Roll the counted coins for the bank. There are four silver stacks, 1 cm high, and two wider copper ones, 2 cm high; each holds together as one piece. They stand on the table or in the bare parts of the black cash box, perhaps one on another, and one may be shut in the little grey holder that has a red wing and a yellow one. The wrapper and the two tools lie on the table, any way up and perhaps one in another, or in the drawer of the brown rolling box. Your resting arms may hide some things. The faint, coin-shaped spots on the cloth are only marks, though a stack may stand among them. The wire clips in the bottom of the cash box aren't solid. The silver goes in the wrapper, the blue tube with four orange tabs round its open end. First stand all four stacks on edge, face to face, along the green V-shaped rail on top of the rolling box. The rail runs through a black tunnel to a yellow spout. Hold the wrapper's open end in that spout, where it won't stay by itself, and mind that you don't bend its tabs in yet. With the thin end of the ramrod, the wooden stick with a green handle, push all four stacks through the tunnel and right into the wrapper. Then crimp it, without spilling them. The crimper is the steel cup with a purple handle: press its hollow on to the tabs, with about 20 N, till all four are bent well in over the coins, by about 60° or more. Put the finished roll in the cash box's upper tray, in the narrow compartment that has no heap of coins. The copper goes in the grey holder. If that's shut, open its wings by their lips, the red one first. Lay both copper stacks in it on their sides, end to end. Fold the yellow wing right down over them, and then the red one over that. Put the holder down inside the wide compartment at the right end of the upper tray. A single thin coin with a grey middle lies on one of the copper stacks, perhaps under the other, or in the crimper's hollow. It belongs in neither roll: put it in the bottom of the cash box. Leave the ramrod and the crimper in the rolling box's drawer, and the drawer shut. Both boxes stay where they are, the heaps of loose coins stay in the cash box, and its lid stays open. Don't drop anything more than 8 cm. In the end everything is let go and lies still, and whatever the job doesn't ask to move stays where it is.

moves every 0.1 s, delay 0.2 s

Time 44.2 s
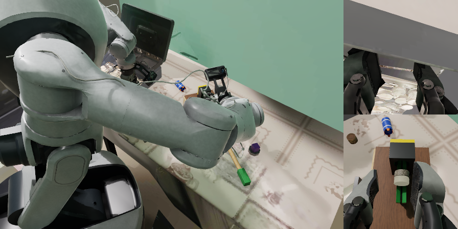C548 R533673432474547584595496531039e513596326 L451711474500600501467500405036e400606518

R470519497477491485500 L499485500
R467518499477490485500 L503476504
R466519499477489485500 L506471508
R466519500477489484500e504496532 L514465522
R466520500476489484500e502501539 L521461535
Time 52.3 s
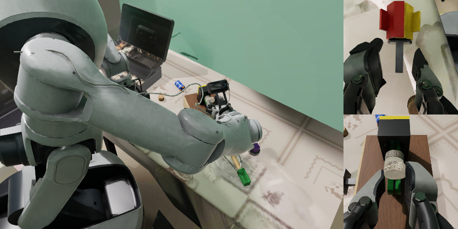C548 R537684432475534591596499527023e508612331 L467706418538571441416500446032e400620509

R498505504 L499511499
R497502505 L499507499
R497502505 L499502499
R498501504e502498507
R499500502e502497505
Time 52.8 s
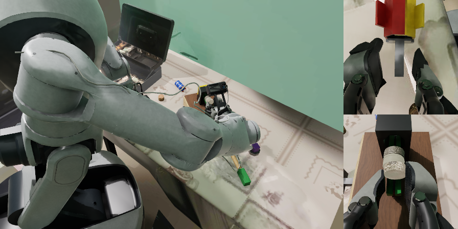C548 R536686433475535590596500527023e508613334 L467709418538571441416500446032e401622508

hold
R500498502
R500499502
R500499502
R500499501
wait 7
R500499501500500501514 L501500500500501500468
R500499501500500501512 L501500500500501500468
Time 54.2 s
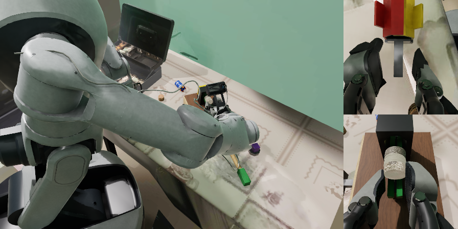C548 R536686433475534590596500527023e508613335 L467709418538571441416500446032e401622507

R500500500500500500509 L501500500500500500481
L501500500500500500490
L501500500500500500490
L501500501500500500490
hold
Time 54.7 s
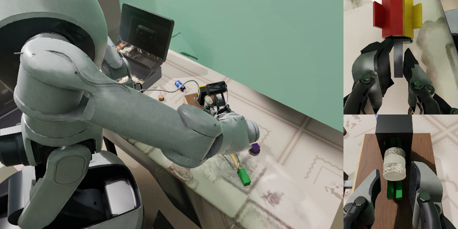C548 R536686434474534590596500527034e509612333 L467709417537571440415500447010e401622507

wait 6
R501493497
R502487494
R500484492
R496485490500499499500
R478496489499497496500
R464506488498496493500
R445514484497494493500
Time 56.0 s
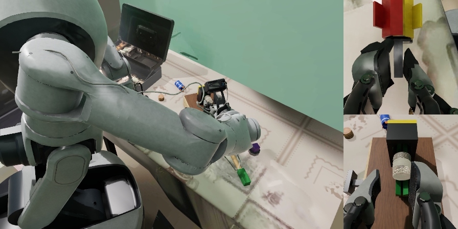C548 R533681430475536590596497528034e509608326 L467709417537571440415500447010e401622507

R437516481497493492500
R431518480496492492500
R431518480496493492500
R436515482497494493500e485507475
R440514483497494494500e484509479
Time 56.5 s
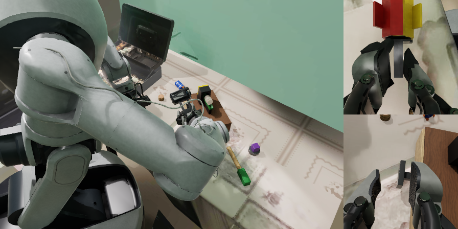C548 R503689422471546584590482540034e505607313 L467709417537571440415500447010e401622507

R452511487498496495500
R459510489498496497500
R465510490498496497500
R467509491498497496500
R472507492498497497500
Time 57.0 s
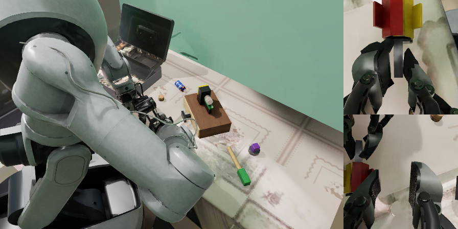C548 R480695416470552580584475549034e500609306 L467709417537571440415500447010e401622507

R476506493498497499500
R488504496
R494502498e496504497
Re496503497
hold
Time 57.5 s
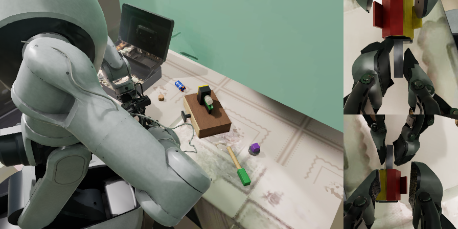C548 R471697413469555578581473552034e499610305 L467709417537571440415500447010e401622507

hold
hold
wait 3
R501505500500500500490
R502511501500500500490
R504509503501501500493
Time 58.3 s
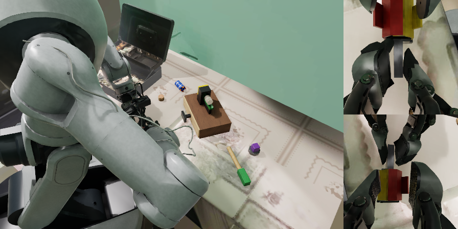C548 R471698413469555577581473552030e498611304 L467709417537571440415500447010e401622507

R505503505
R508501506
R510501507
R511503508
R512505508
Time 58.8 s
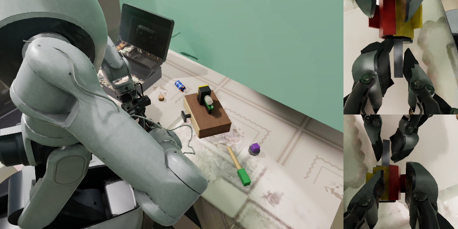C548 R474701414469555578582473551024e499613307 L467709417537571440415500447010e401622507

R512505508
R513506507
R512504507
R512503508
R512502509
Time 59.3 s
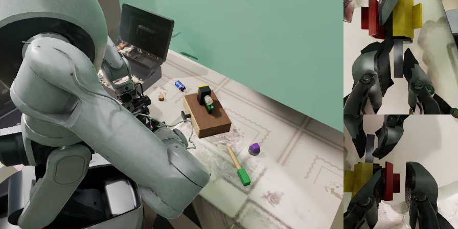C548 R479703418469555578582473551024e500614311 L467709418537571440415500447010e401622507

R512501509
R513500509
R513498508 L498500499
R510498506 L498500498
R506498504 L498500498
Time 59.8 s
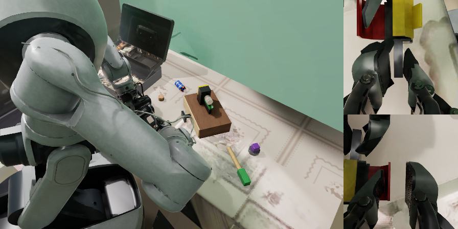C548 R482705420469555578582474552024e501615313 L468709418538571441415500447010e401622507

R505490503 L498500498
R505483503 L498500498
R502479501 L498500498
R500480500 L498500498
R491488493
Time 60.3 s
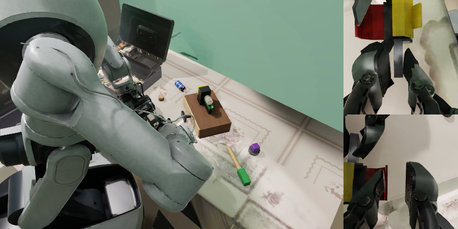C548 R483700421469555578581473552024e501613311 L468709418537571440415500447010e401622507

R484495489e491500484
R487500491e492502489
R488500492
R489500492
R487501491
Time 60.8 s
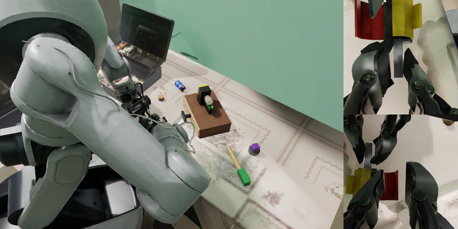C548 R477697417469554578581472551024e499612306 L467709417537571440415500447010e401622507

R489501493
R492500495
R493500496
R494500496
R493501495
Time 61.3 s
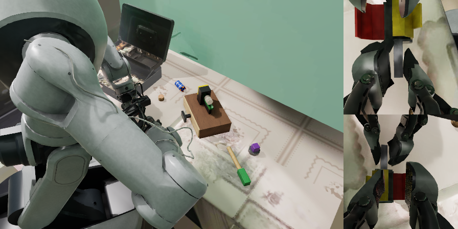C548 R472697414469554578581472551024e497612303 L467709417537571440415500447010e401622507

R494501495
R495501496
R498500499
hold
hold
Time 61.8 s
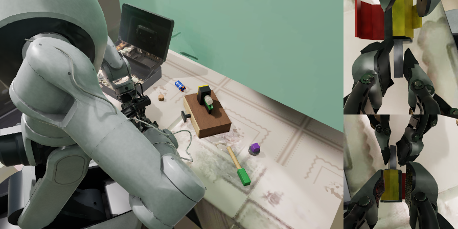C548 R470697412469554578581473551024e497612302 L467709417537571440415500447010e401622507

hold
R500506500500500499500
R500512500
R497513499
R496510498500499500500
R492505496
R490502495
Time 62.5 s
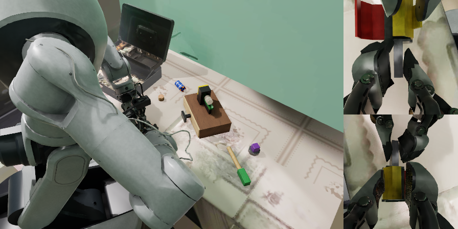C548 R470701412470555578581472551024e496613303 L467709417537571440415500447010e401622507

R487502492
R485503491
R483506490
R481508488498499502500 L502500502
R481508487498499502500 L502500502
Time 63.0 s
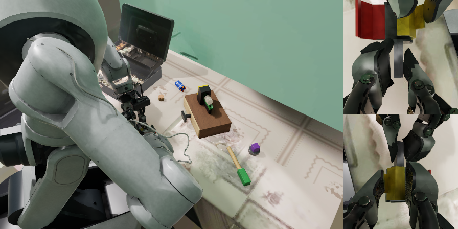C548 R466701410471554579581470551024e495613302 L467709417537571440415500447010e401622507

R487504490 L502500502
R490502493 L502500501
R490502494 L502500501
R494501496 L501500502
R496500498 L501500502
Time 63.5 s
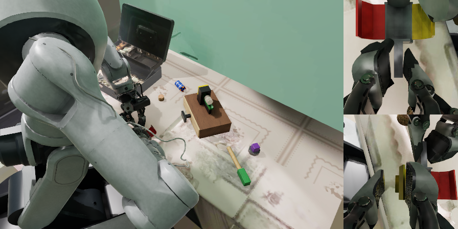C548 R460703406470555578581471551024e494614300 L467709417537571440415499447010e401622507

R498494499 L502500501
R498487500 L502500502
R501483498 L502500502
R505482496
R511487490
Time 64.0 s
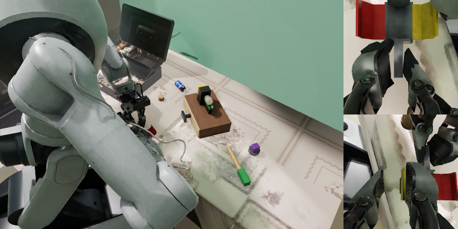C548 R459698405469555578581472552024e493611297 L467709417537571440415500447010e401622507

R512492487
R512495486
R508496488e493493489
R507497491e493495491
R505498493
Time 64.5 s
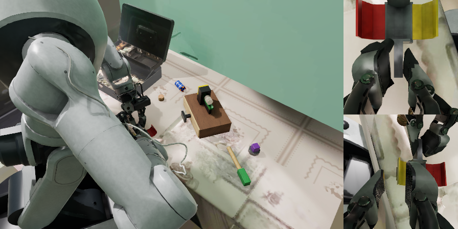C548 R463695400469555578581472552024e491606293 L467709417537571440415500447010e401622507

R504498494
R504497494
R505497494
R506497494
R504498497
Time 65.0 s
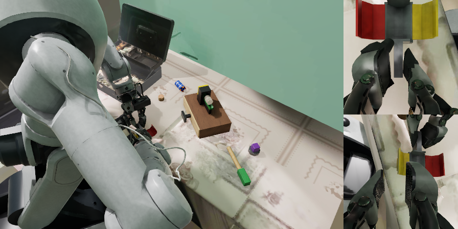C548 R465694396469555578581472551024e490604290 L467709417537571440415500447010e401622507

R502499499
hold
hold
hold
R501499500500499500516 L499500500500500500520
R501500500500499500516 L499500500500500500520
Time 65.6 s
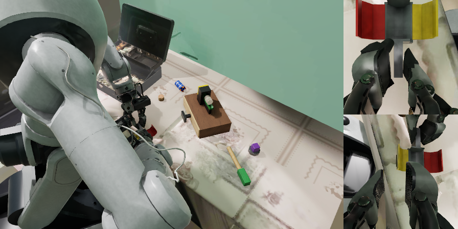C548 R466693395469555578581472552027e489603289 L467709418537571440415500447012e401622507

R501500501500500500510 L499500499500500500516
L499500499
L499493499
L499485499
L499481500501498503500
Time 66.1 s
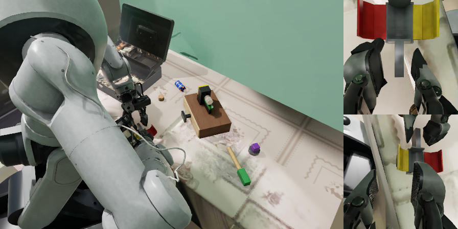C548 R466693395469555578581472552039e489603289 L467709418537571441415500447029e401622508

L498482501504495507500
L495487502507492514500
L493491502509489519500
R505501498497500498500 L493493502511487520500
R510503496493500496500 L492494501511487521500
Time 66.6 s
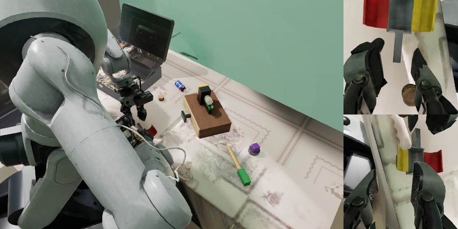C548 R466694395469556577581473552039e490603289 L464703422525587457427488433029e403622507

R520504493487499492500 L492494501511487522500e519520479
R527505490483498489500 L494495502511487522500e523519477
R534504489480498486500 L494496501511486522500
R536505488478498485500 L493497504512486523500
R536504490478498485500 L494497503512487522500
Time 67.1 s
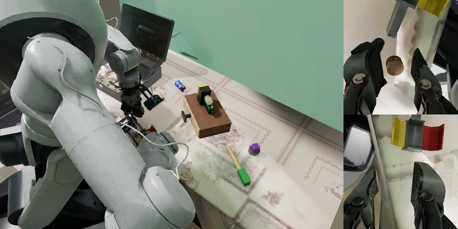C548 R477698389478579558576476561039e492601291 L459702425496598479452480415029e414627500

R536505491477498485500 L494497504512487522500e556483494
R535505491477497485500 L493497506512487523500e565470498
R535505492478496485500e517514530 L497499513515488522500
R536506491478497486500e516516533 L497499511515488521500
R533508491477498486500 L494498509513488521500
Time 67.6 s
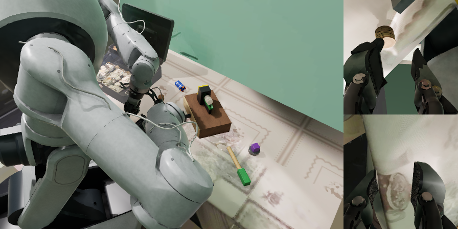C548 R497701381503599517568486572039e500603302 L453701427457590494485486402029e436622494

R530508491479497487500 L496499508510491516500
R527506494481497488500 L498500506508494511500
R520505495486498492500 L499500503504498505500
R512504499491498495500
R506502498496499497500e507495513 Le507492498
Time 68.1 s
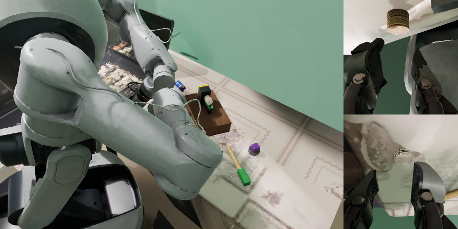C548 R512704376524595482564498577039e506608317 L451700430436577499502500400029e451614488

Re505493507 Le507493498
hold
hold
hold
hold
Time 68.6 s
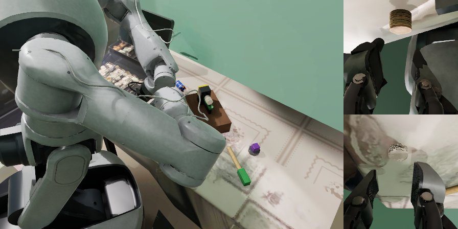C548 R514705375527594479563500578039e508607322 L451700430436577499502500400029e453613488

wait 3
R501503500
R502506500
R502506500
R500506499e505494509
R501507499e506492510
R505504499
R504505500
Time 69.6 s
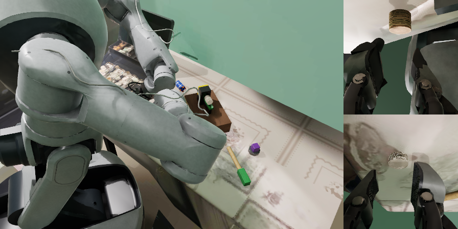C548 R514708376526594479563500578039e509607324 L451700430436577499502500400029e453613488

R502507500
R501506499e503496507
R499507498e504495508
R502506500
R502504500
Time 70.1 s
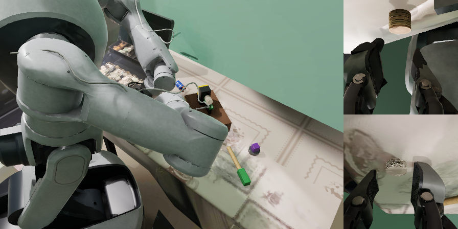C548 R514710376526594479563500578039e510606326 L451700430436577499502500400029e453613488

R501503499
R500504499
R499505499
R499505499e502497506
R500500500
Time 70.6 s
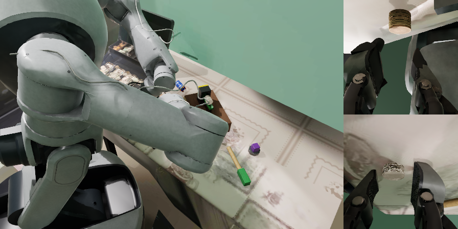C548 R515711376527594479563499578040e511605328 L451700430436577499502500400029e453613488

hold
hold
hold
hold
R500500500500500500469 L500506499500500500513
R500500500500500500469 L500512499500500500513
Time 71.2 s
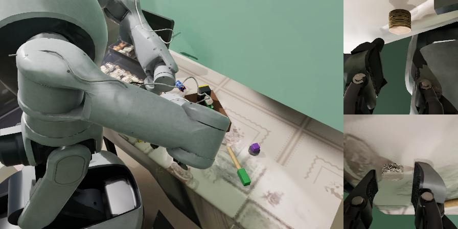C548 R515711376527594479563500578035e511604329 L451700430436577499501500400032e453613487

R501500500500500499480 L499515500500500501507
R501500500500500499488 L499515501e506498492
R500500499500500500488 L499513501e508495492
R500500499500500500488e503494505 L501511503
Re503493506 L501509502
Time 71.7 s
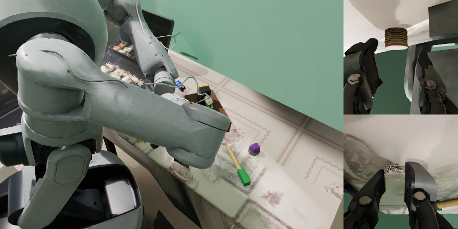C548 R515711376527594479563499578022e512604329 L451706430435576499501499400041e454614484

L499509500
L499505500e505496496
L499502500e506494498
L501501503
L501501502
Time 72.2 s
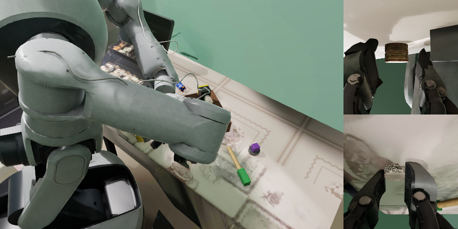C548 R515711376527594479563499578022e512602331 L451709430435576499501500400041e455613482

hold
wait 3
L501501501501499500468
L501501501501499500468
L500501501500500499480
L500501501500500500485
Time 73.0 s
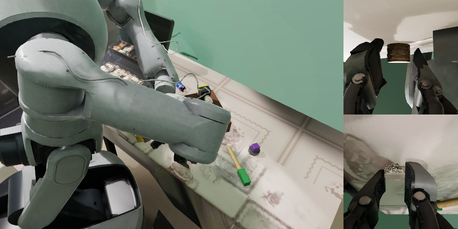C548 R515711376527594479563499578022e512602331 L451709430435576499501500400026e456613482

L500501501500499500485
L500501501501499500484
hold
hold
hold
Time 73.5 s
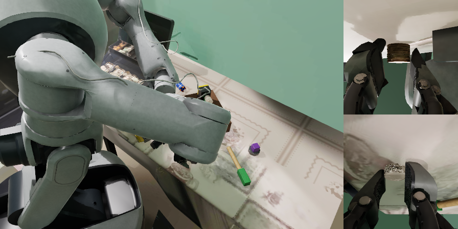C548 R515711376527594479563499578022e512602330 L451709430435576499501500400026e456613482

hold
R499492500
R499484499
R503479505503501502490 L500493501
R506477510507503504490 L500485501e508483505
R512479521515506508490 L502479499498502497490e509476510
R515482529521507513490 L505477500497505493490
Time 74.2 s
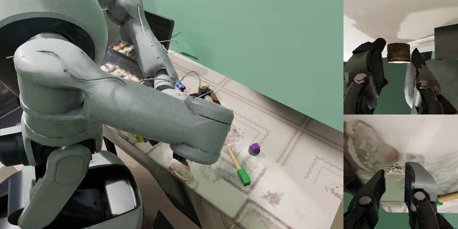C548 R515705377523596482564499576022e513598326 L450707430435576498503500400026e456610484

R521481532523509514490 L506478496493508486490
R523481533524511514490 L508480493490511480490
R523481533524511514490 L508479491488513479490
R522482532524510514490 L509480491488514478490
R520483532524510515490 L510483489487514477490
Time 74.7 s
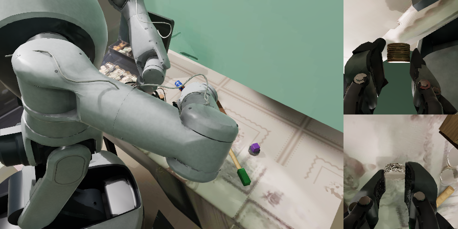C548 R522695397493596527578488561022e511594316 L455697427463593496482488402026e455601495

R520484531523510515490 L510486487487514477490
R520485532523510515490 L511491487488514477490
R519485532524510516490 L511494486489514478490
R517485533524509516490 L512497486489513478490
R517486533523509516490 L512498486488513478490
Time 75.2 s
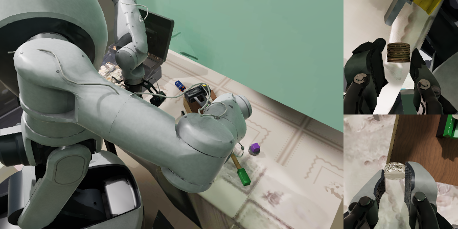C548 R530685415477569568590490541022e509600316 L463693420503598479451483415026e448597504

R515488532522508515490 L510502487489514478490
R513489531520508514490 L508506488489514478490
R508498521513505509490 L506511490489513479490
R504505513508503505490 L506515493489513479490
R501505506503501503490 L505517494490512479490
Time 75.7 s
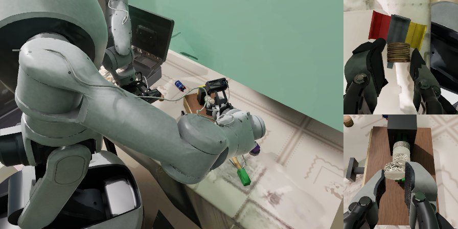C548 R537680429475537590596499528022e509609324 L470695412535581453425494434026e443599507

R499502502 L505519496491511480490
R500499501 L502515497493509486490
L501511499496506491490e491514498
L501505498498503495490e493508500
L501502501
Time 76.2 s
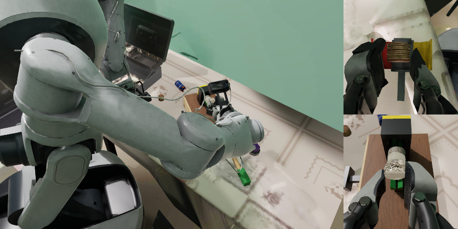C548 R537681429474535590596501527022e508611328 L472700410546562437416508447026e439605507

L502499500
L502499500
L502499500
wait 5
R500504501 L501506500
R500508502 L501511499
R499511502 L500511496
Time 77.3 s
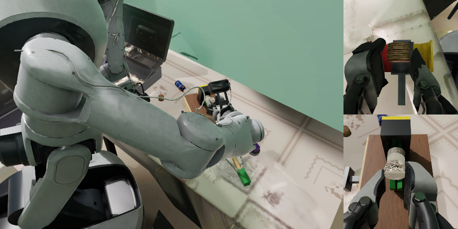C548 R537681430474535590596500527022e508612329 L473702410547562437416509447026e438607506

R498512502500500500490 L500509495
R498509503 L502505494
R498506504 L503502494
R499503505 L502501495
R498502504 L500501498
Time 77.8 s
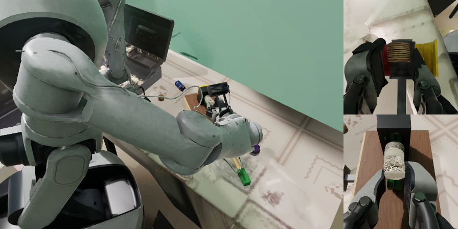C548 R537685431474535590596500527022e508614332 L474705408547561436416509447026e439610505

R499501502e503496504
Re503496503
hold
hold
hold
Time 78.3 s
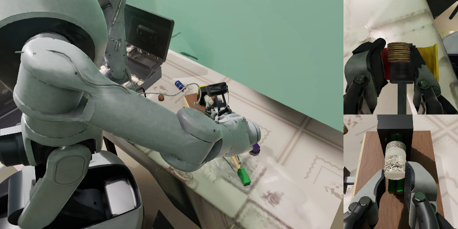C548 R536686432474535590596501527022e508613333 L474706408547561436416509447026e439610504

hold
R501500501501500499514 L499500499500500501514
R500500501501500499513 L499500500500500501509
R499501500500500500509 L499500500500500500505
hold
hold
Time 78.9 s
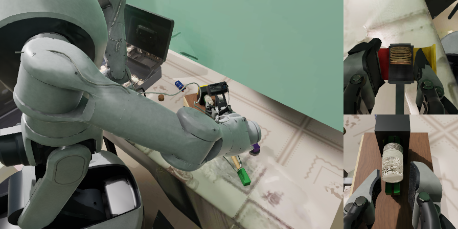C548 R537685432475534591596499527033e508613333 L474706407546562436416508447034e439609504

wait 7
R501493497 L499493502500500500508
R502487494 L498486503500500500508
R501482489500500499500 L500483507503501501505
R498482486499499499500 L501483511505502501500
R484490477498497498500 L505490520513504504500
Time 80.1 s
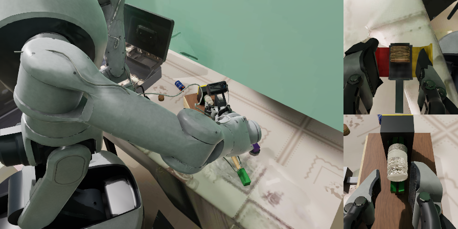C548 R535682429474535590596500528033e508610326 L473701409545564438415509448041e440604506

R471497469497496497500 L507497527520505507500
R458504458494494498500 L513497531524506507500e518471499
R452503453494493498500 L512498533526507508500e519473494
R451503452494493497500 L515497533526507507500
R451503451494494497500 L515497532526508507500
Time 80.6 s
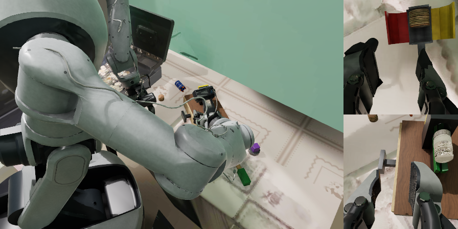C548 R518682413467543584593499537033e505604310 L475701424530587462410514460041e447593506

R451503452494494497500 L515498534527508508500
R450503452494493497500 L516498534527507508500
R455502457495494497500 L516498534527507508500e522495474
R460502461495495498500 L515498534527507508500e519501472
R472502472497497498500 L514499532526507508500
